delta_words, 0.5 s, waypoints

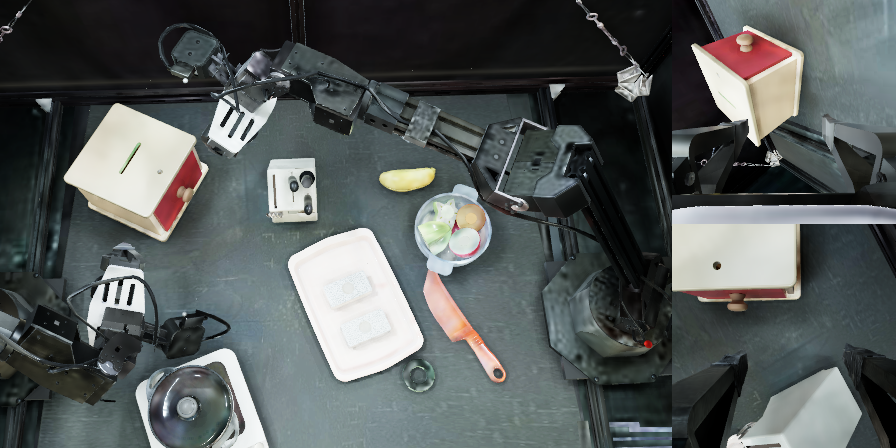R -151 825 467, -48 86 14, 40 8 91, 62. L -289 875 269, -12 63 76, -29 71 -64, 62. Camera 1007, 1 93 36, 100 -1 0

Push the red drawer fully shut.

done
